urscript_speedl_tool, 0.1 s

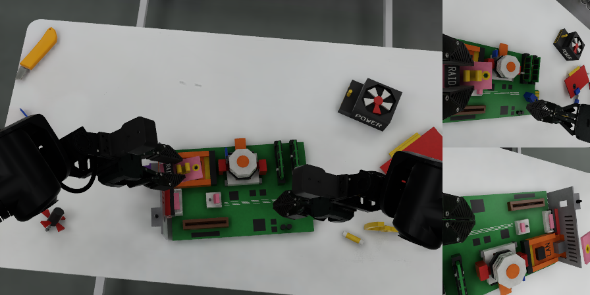R 122 1072 221, -57 82 5, 10 1 99, 0. L -88 993 277, 63 77 10, 17 -1 -99, 28. Camera 1158, 0 95 31, 100 0 0

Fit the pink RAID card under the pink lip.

speedl(in_tool([0.000, 0.000, 0.000, 0.00, 0.00, 0.00]), a=5) # right
rq_move(255) # right
speedl(in_tool([-0.037, 0.078, 0.141, -0.14, 0.05, 0.16]), a=5) # left
rq_move(216) # left
